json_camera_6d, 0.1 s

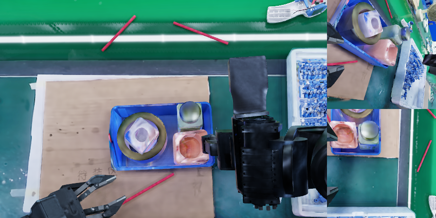R 119 54 669, 3 -2 100, 100 -5 -3, 70. L -95 155 747, 79 -30 54, 47 86 -21, 35. Camera 844, -4 -24 -97
{"right": {"position": [0.119, 0.054, 0.669], "rotation": [-0.051, -0.998, -0.023, 0.998, -0.050, -0.034], "gripper": 0.070}, "left": {"position": [-0.095, 0.155, 0.747], "rotation": [0.399, -0.416, -0.817, 0.471, 0.857, -0.206], "gripper": 0.035}}

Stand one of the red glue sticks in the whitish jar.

{"right": {"position": [0.120, 0.053, 0.668], "rotation": [-0.051, -0.998, -0.023, 0.998, -0.051, -0.032], "gripper": 0.071}, "left": {"position": [-0.085, 0.185, 0.782], "rotation": [0.369, -0.446, -0.816, 0.493, 0.838, -0.235], "gripper": 0.034}}
